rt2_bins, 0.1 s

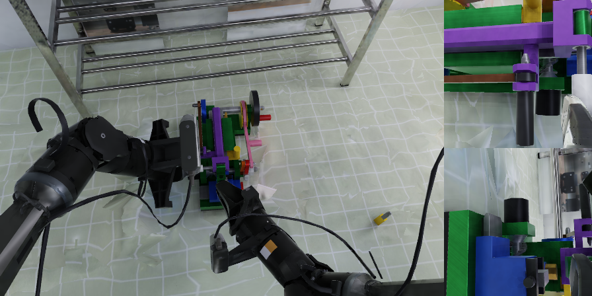R 312 25 113, 87 43 -22, 26 -3 97, 11. L 355 84 127, 18 -51 -84, -97 6 -24, 12. Camera 92 59 676, 47 -7 -88, -14 -99 0

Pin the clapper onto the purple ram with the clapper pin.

0 128 128 128 128 128 128 255 128 127 128 128 128 128 232
